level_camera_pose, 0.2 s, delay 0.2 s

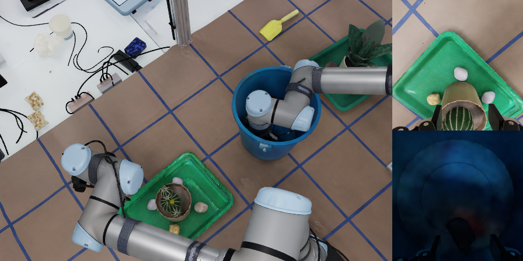R 178 1370 531, 15 99 4, 74 -9 -67, 61. L -265 1221 304, 21 98 -1, 7 0 100, 57. Camera 1454, -4 93 38, 100 4 0
R545843383515599504574491433061 L434805326521598499507500600057

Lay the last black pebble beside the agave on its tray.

R544846383515599504574491433060 L434805326520598499507500600057
